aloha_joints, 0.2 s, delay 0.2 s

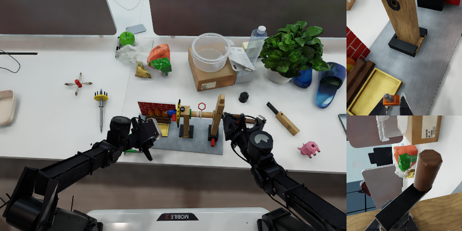R joints 20 66 21 33 -3 95, 343 -171 173, 90 37 -23, -25 2 -97, 22. L joints -23 90 40 9 28 37, 326 75 78, 42 -68 -60, -90 -39 -19, 13. Camera -20 -14 863, 48 3 -88, -2 -100 -4
[-0.401, 1.565, 0.692, 0.151, 0.481, 0.654, 0.15, 0.343, 1.157, 0.370, 0.577, -0.050, 1.650, 0.25]

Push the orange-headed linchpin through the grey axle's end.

[-0.367, 1.727, 0.958, 0.005, 0.625, 1.009, 0.00, 0.343, 1.157, 0.370, 0.577, -0.050, 1.650, 0.01]
